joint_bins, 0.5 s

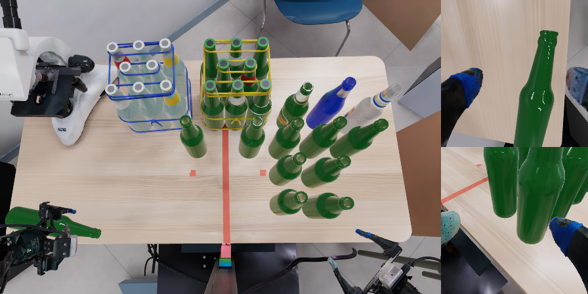R joints -33 67 -51 55 32 10 87, 86 -285 152, 70 66 -26, 69 -73 0, 92. L joints 9 -96 55 75 5 -7 -36, 137 394 127, 24 -27 -93, -96 10 -27, 80. Camera 155 -4 873, 25 2 -97, -1 -100 -2

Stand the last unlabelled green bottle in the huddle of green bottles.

128 128 128 128 128 128 128 255 130 122 129 121 139 125 159 223
